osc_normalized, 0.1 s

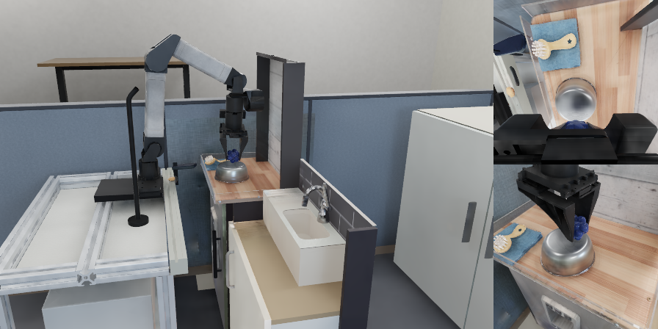R 272 -3 83, -4 9 -100, 99 -12 -5, 39. Camera 60 -1279 486, 19 93 -32, 98 -20 0

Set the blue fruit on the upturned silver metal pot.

[-0.008, 0.019, 0.003, -0.095, 0.008, 0.037, 0.13]
